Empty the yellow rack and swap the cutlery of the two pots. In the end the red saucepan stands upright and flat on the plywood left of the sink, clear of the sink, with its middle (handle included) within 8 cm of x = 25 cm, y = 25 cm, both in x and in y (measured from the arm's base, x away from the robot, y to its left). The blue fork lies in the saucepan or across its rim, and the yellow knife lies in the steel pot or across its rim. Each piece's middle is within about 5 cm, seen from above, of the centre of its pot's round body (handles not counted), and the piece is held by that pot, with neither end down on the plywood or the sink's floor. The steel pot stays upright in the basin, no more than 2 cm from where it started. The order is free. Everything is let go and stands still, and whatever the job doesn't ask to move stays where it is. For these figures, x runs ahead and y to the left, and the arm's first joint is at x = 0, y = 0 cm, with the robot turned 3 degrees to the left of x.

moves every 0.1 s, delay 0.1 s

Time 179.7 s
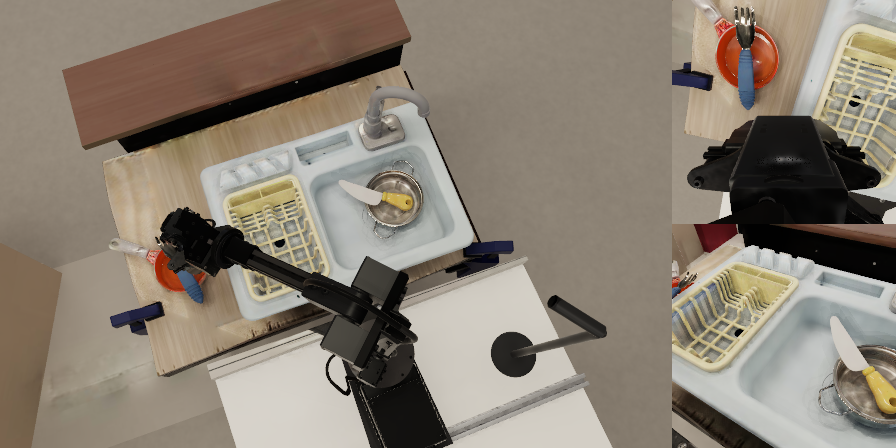C574 R455719300497600502418499443039

R514493504
R512494503
R511495502
R510495501
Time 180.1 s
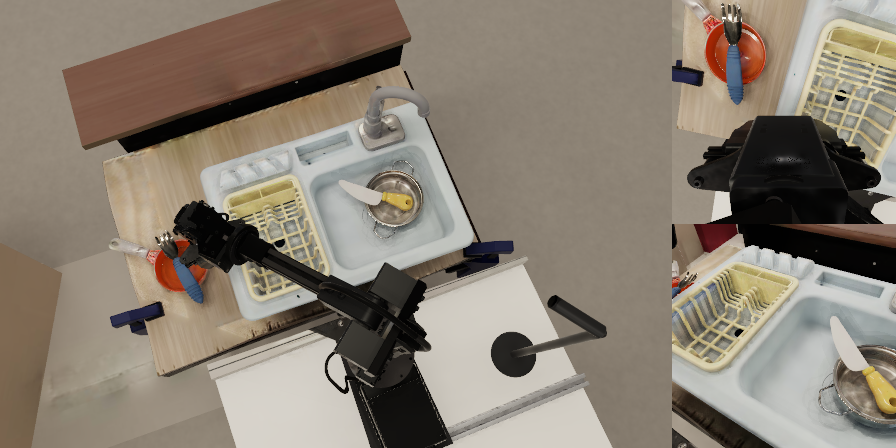C574 R459717301497600502418499443039

R510496501
R510496502
R508496502
R506497501
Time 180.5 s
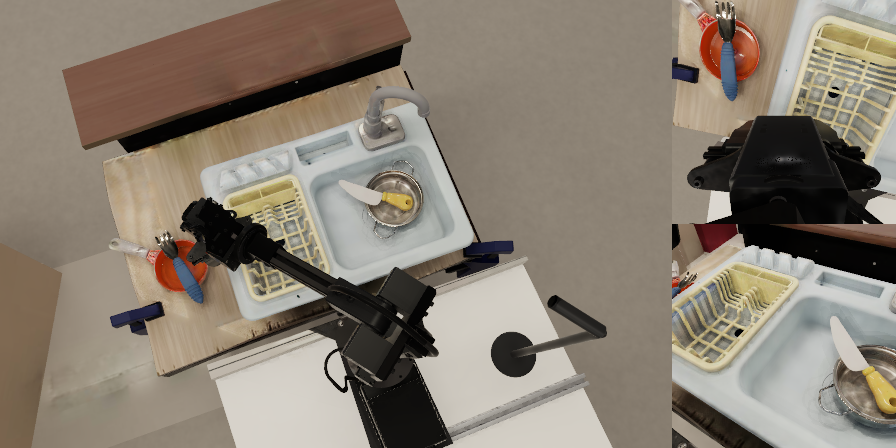C574 R461716302497600502418499443039

R504498500
R503499500
R504499500
R504499500
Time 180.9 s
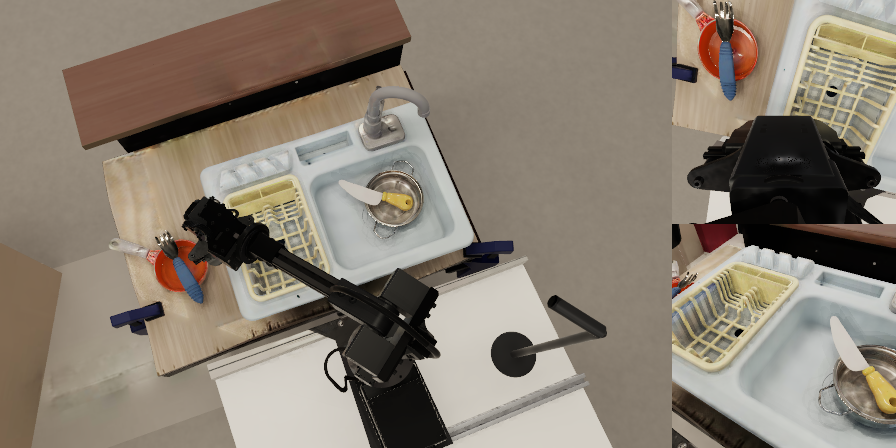C574 R461715301497600502418499443039

R502499500
hold
hold
hold
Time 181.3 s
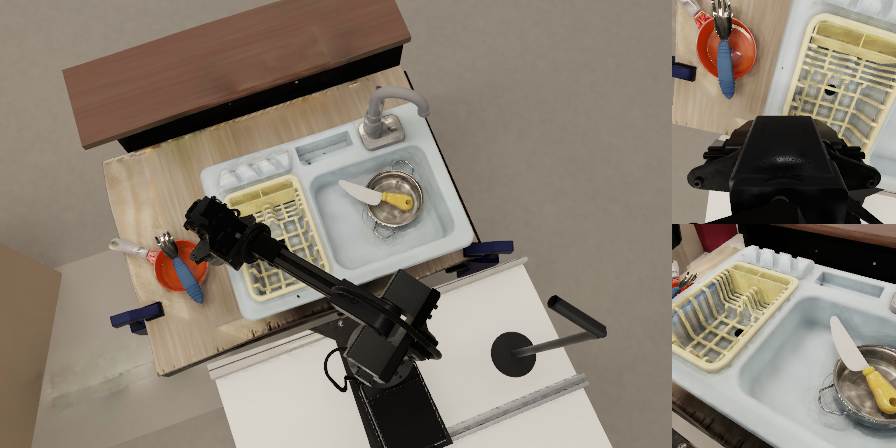C574 R462715301497600502418499443039

hold
hold
hold
hold
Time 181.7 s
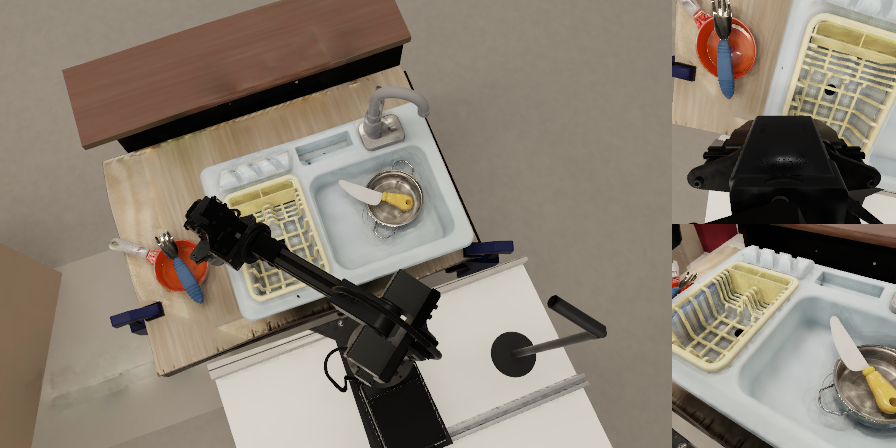C574 R462715301497600502418499443039

hold
hold
hold
hold
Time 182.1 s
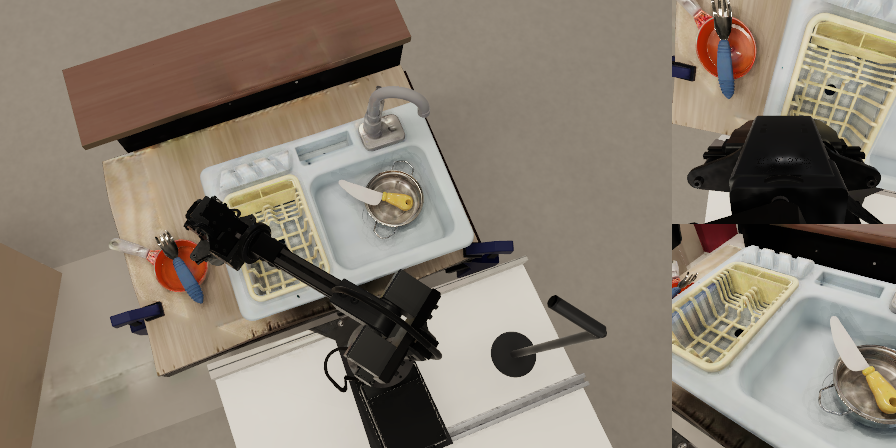C574 R462715301497600502418499443039

hold
hold
hold
hold
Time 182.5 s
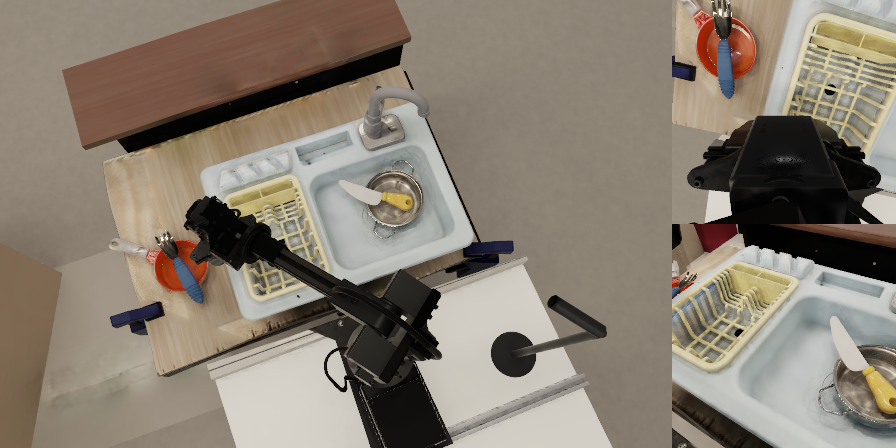C574 R462715301497600502418499443039

done
